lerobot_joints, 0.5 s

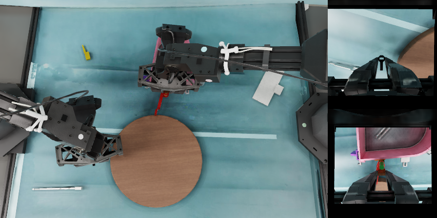R joints -9 30 -7 -2 67 84, 87 3 68, 4 1 -100, -5 -100 -2, 17. L joints -16 4 36 -4 54 -117, -97 193 37, -4 11 -99, 22 -97 -11, 15. Camera -184 37 815, 27 -3 -96, 2 -100 4
{"right_j1.pos": -8.6, "right_j2.pos": 29.9, "right_j3.pos": -7.4, "right_j4.pos": -2.4, "right_j5.pos": 66.8, "right_j6.pos": 84.1, "right_grip.pos": 27, "left_j1.pos": -16.2, "left_j2.pos": 4.1, "left_j3.pos": 36.3, "left_j4.pos": -4.4, "left_j5.pos": 54.0, "left_j6.pos": -116.8, "left_grip.pos": 23}

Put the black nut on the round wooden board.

{"right_j1.pos": -8.6, "right_j2.pos": 29.9, "right_j3.pos": -7.4, "right_j4.pos": -2.4, "right_j5.pos": 66.8, "right_j6.pos": 84.1, "right_grip.pos": 0, "left_j1.pos": -12.3, "left_j2.pos": 2.8, "left_j3.pos": 35.4, "left_j4.pos": -29.7, "left_j5.pos": 44.0, "left_j6.pos": -102.3, "left_grip.pos": 0}
